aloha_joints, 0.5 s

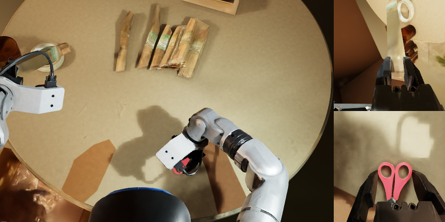R joints -59 -35 73 31 7 -16 71, 251 -71 12, -28 31 -91, 76 65 -1, 56. L joints -49 78 -18 -10 30 18 -73, 366 283 262, 78 16 -60, -62 17 -76, 17. Camera -3 3 851, 43 -5 -90, -2 -100 5
[-0.847, 1.365, -0.316, -0.170, 0.519, 0.316, -1.278, 0.21, -1.024, -0.611, 1.272, 0.543, 0.117, -0.280, 1.234, 0.67]

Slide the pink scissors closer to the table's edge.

[-0.847, 1.365, -0.316, -0.170, 0.519, 0.316, -1.278, 0.00, -1.026, -0.690, 1.276, 0.362, 0.152, -0.145, 1.223, 0.18]
